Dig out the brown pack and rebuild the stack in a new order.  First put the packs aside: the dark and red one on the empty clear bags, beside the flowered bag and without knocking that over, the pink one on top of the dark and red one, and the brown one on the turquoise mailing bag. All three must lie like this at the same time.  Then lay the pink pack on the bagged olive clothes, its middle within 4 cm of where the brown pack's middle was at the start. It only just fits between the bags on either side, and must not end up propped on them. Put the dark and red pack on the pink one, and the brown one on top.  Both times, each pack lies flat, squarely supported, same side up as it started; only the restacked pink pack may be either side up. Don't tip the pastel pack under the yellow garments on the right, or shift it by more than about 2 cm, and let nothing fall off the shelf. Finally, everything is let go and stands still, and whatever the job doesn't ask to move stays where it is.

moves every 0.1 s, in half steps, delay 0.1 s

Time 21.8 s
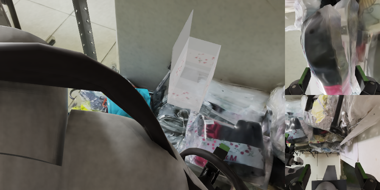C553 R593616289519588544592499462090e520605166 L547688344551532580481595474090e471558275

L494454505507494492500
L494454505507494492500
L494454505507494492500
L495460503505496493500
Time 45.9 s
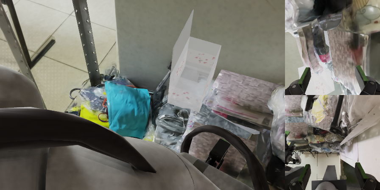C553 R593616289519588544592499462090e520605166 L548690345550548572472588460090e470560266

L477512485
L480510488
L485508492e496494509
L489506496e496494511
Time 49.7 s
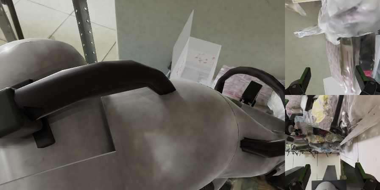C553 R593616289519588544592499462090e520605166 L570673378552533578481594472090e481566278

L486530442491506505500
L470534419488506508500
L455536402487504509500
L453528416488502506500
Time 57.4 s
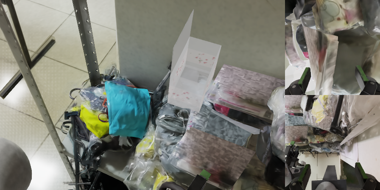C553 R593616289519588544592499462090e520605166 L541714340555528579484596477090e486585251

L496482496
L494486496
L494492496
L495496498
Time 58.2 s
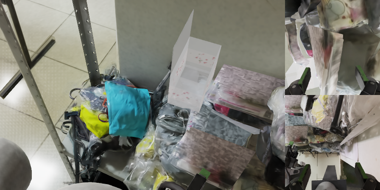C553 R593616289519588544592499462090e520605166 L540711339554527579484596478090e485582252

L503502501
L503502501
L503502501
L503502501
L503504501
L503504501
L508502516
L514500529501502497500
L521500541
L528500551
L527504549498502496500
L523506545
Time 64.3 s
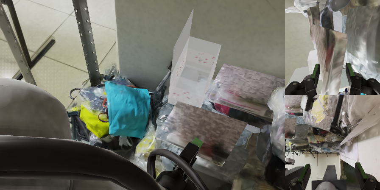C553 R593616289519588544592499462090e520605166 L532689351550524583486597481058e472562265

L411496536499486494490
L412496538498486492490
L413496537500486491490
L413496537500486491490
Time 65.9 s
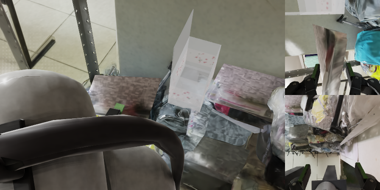C553 R593616289519588544592499462090e520605166 L485688378526518595496598482058e480567270

L501554591493494499490
L504556583491496500490
L502572580488496499490
L501586573487496500490
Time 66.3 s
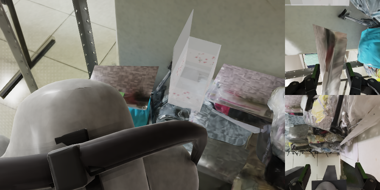C553 R593616289519588544592499462090e520605166 L485690390523518596497598483057e489575274

L502604557485498501490
L501616542485498501490
L500626531483498502490
L500630522482500500490
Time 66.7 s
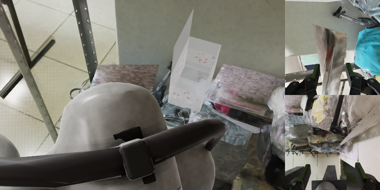C553 R593616289519588544592499462090e520605166 L486699397522520596497598480057e496584280

L497628520482500500490
L494624519482498500490
L489610514485498501490
L486596512487498500490
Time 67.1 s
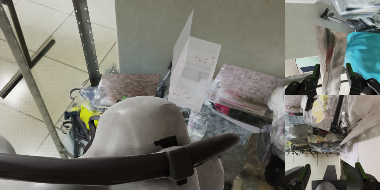C553 R593616289519588544592499462090e520605166 L488711399523523595497597477057e502594283

L485574510489496501490
L484558508489496501490
L484542508489496501490
L483534511490494503490
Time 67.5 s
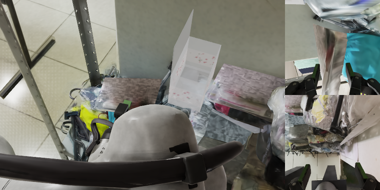C553 R593616289519588544592499462090e520605166 L488716400524524594495597476057e505599285

L482530509488494504490
L483526511489494505490
L484528499479496508523
L486532485470496511523e486460530
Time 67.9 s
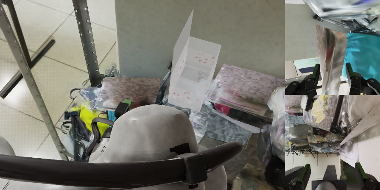C553 R593616289519588544592499462090e520605166 L488716401523525594495597476057e504599285

L487528471464496509523e478438531
L487518462462496508517
L485486452470496506507
L482454446479496506500
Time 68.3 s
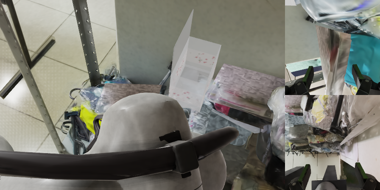C553 R593616289519588544592499462090e520605166 L489717398522536591492593465081e502593285

L489428438487498505505
L500416426490500503505
L522412415494506501509
L538412407496508500505
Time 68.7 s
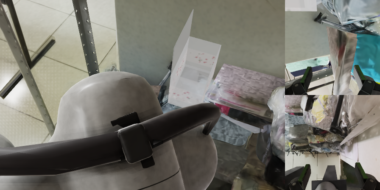C553 R593616289519588544592499462090e520605166 L490705393523537590491593464086e494579281

L557416404498510501500
L569420402498512501500
L574438415496512502500e377402506
L573454432496510500500e401424521
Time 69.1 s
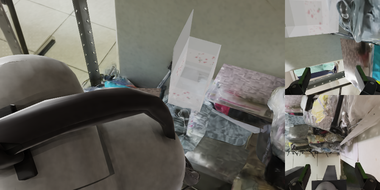C553 R593616289519588544592499462090e520605166 L501690381530533590490595469090e478564273

L565466451496508500500
L570474469499508498500
L580476482502508499500
L584480489504508498500
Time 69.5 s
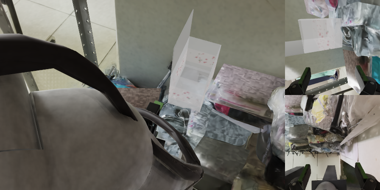C553 R593616289519588544592499462090e520605166 L511685373535533588488594469090e468557274

L595486497504508498500
L603494499504510498500
L606502505503510501500
L607510511504508503500
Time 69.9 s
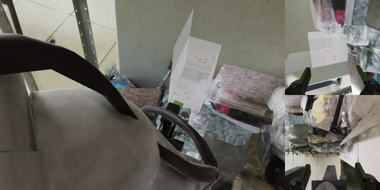C553 R593616289519588544592499462090e520605166 L524681371540530587489595472090e468557273

L606518514502506504500
L604522515502506504500
L606526514502508504500
L606528514502508504500
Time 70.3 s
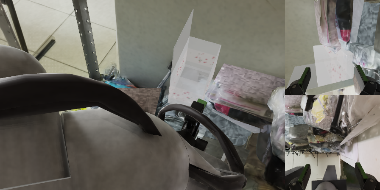C553 R593616289519588544592499462090e520605166 L539680371544527586490596475090e473561271

L598532513500508504500
L573534512498504505500
L564534512498504505500
L555534510498502505500
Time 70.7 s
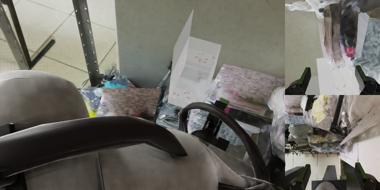C553 R593616289519588544592499462090e520605166 L551680372548524584490597478090e479566269

L552534510496502506500
L547536508496502506500e537532511
L540536509496502506500
L531536509495502507500
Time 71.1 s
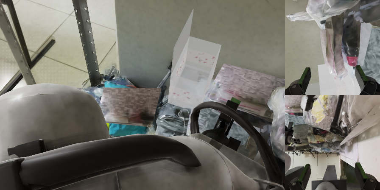C553 R593616289519588544592499462090e520605166 L558680372550523584490597480090e482569269

L527534509495502507500
L526534507495502507500
L527534504495502507500
L527536504495502507500
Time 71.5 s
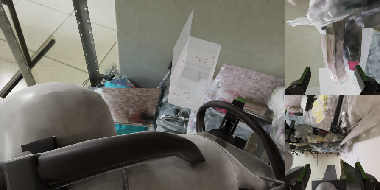C553 R593616289519588544592499462090e520605166 L562679373550522583490597480090e484570270

L520538503495502507500
L513538504495500507500
L507538505495500507500
L505538506494500505500
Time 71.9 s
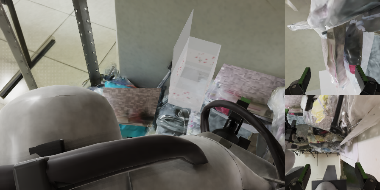C553 R593616289519588544592499462090e520605166 L564679373551522583489598481090e484571270

L504536504494500505500
L504536504494500505500
L504530504496500504500
L504522504
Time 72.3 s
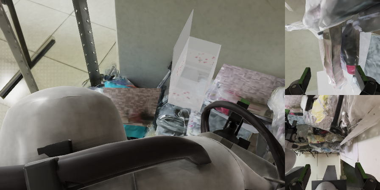C553 R593616289519588544592499462090e520605166 L564682373551524583488597479090e486572270

L504512503
L502504499
hold
L501496497
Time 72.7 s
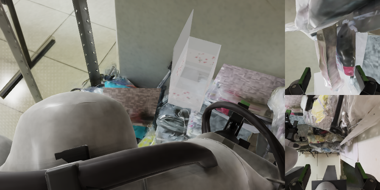C553 R593616289519588544592499462090e520605166 L565685373550525583486597479090e487574270

L499496498
L499496498
L497496499
L497498499
L497498499
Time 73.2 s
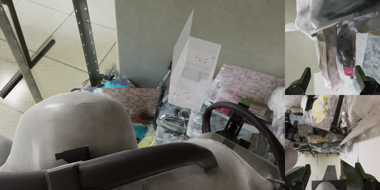C553 R593616289519588544592499462090e520605166 L565684373550525583487597479090e487574270

L497498499
L497498499
L504496512
L509496527
L514496540500504500500
L519496551
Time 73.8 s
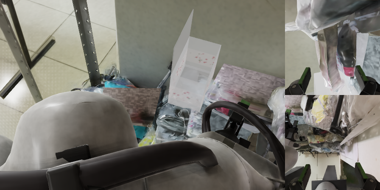C553 R593616289519588544592499462090e520605166 L565684374550525583487597478090e488574271

L522500556
L524504555499506503500
L524508544499506503500
L521510532
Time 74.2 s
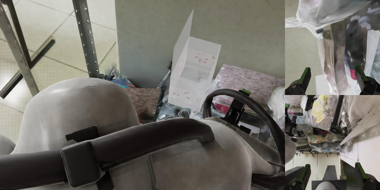C553 R593616289519588544592499462090e520605166 L567682382551525582487597478090e489575275

L518506518494504505500
L518498509489504510500
L517488507484504513500
L512476510480504514500
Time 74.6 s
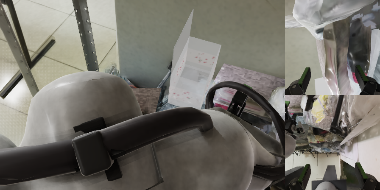C553 R593616289519588544592499462090e520605166 L568683385552529581485596475090e490575277

L505476506484502513491
L500478500489502510491
L496484493494504510460
L495492489496504509460
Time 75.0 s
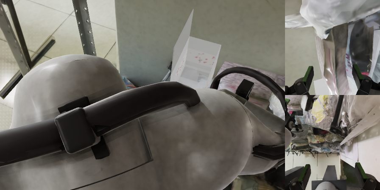C553 R593616289519588544592499462090e520605166 L569681385550537578482593467080e488572280

L495494491497504508460
L496494496501504506460
L496494497501504506460
L496494497501504506460
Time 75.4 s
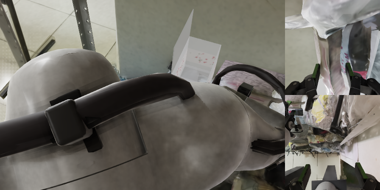C553 R593616289519588544592499462090e520605166 L568681384550540577481592465056e487571281

L496494497501504506460
L496494497503504505460
L496494497
L499494498
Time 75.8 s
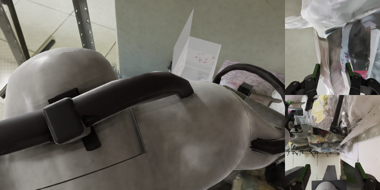C553 R593616289519588544592499462090e520605166 L568680384550540577479592466056e487571281

L499496498
hold
hold
hold
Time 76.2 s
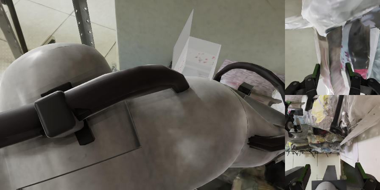C553 R593616289519588544592499462090e520605166 L568680384550540576478591466056e486570281

hold
L496496488508500494490
L489490474517500489490
L481490454521500485490
L475490437520498483490
L468490420517498485490
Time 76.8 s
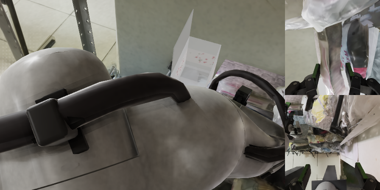C553 R593616289519588544592499462090e520605166 L566680381552535578479594472056e485569278

L463490413512496487490
L459488411508496489490e451468462
L458486409506496490490e445462472
L468482438505496493490
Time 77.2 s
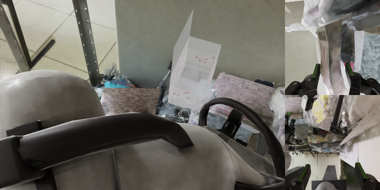C553 R593616289519588544592499462090e520605166 L561681368553529579483596476056e481568271

L470484441504496496490
L471484447504496496490
L472484449506496495490
L478484462506496495490
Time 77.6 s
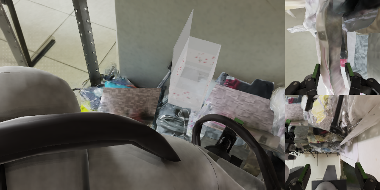C553 R593616289519588544592499462090e520605166 L557681359554529579483596476056e476564269

L481486467506496495490
L485486474506496495490
L486484476506494495490
L486484478506494495490
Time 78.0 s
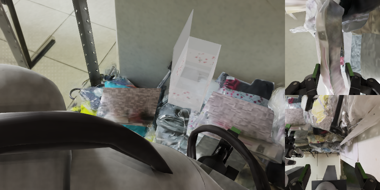C553 R593616289519588544592499462090e520605166 L555682353554529579484596476056e473562267

L488484481506494495490
L487484484506496495490
L488484486506496495490
L488484486506496495490
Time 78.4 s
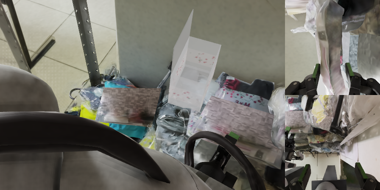C553 R593616289519588544592499462090e520605166 L554682350554529579484596476056e471561267

L490484489506494495490
L493484495506494495490
L496484500506494495490
L496482502507494496490
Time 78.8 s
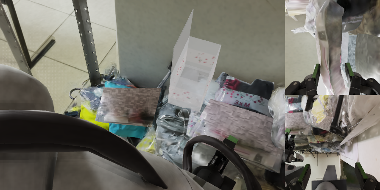C553 R593616289519588544592499462090e520605166 L553682348554529579484596476056e470561267

L497482504507494496490
L497482504506494495490
L497486504504496496490
L496492502
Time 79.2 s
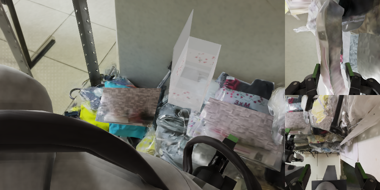C553 R593616289519588544592499462090e520605166 L553680348553527580485596478056e470560266

L498496501
hold
hold
hold
